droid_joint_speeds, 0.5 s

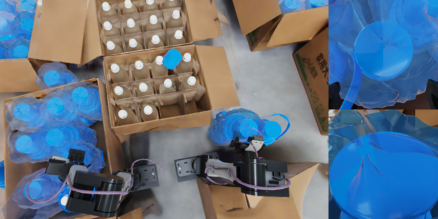R joints -105 104 28 -7 -68 -79, 95 -399 495, 88 -28 -38, -32 -94 -6, 89. L joints 68 88 28 -1 0 0, 113 432 470, 18 46 -87, 93 -37 0, 89. Camera 83 -5 1397, 22 -4 -97, -18 -98 0

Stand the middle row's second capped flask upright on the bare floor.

[0.00, 0.57, 0.02, 0.56, 0.00, 0.02, 0.46, 0.00, 0.00, 0.00, 0.01, -0.01, 0.00, 0.00]
